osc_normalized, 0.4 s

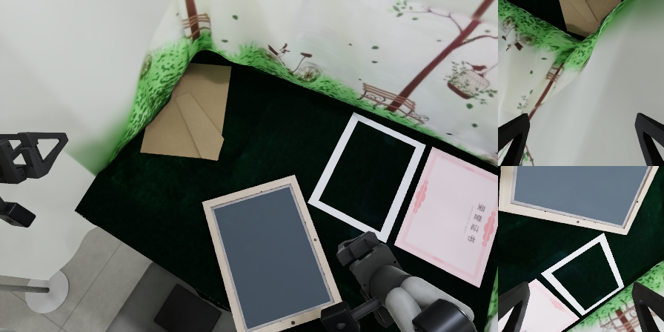R 379 -298 234, 22 32 -92, 37 84 38, 89. L 281 256 334, 80 0 -60, -31 86 -40, 89. Camera 237 -164 871, 31 18 -94, 50 -86 0

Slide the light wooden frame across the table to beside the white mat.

[0.005, -0.015, -0.324, 0.079, 0.320, -0.109, -0.97, 0.000, 0.000, 0.000, 0.000, 0.000, 0.000, -0.98]
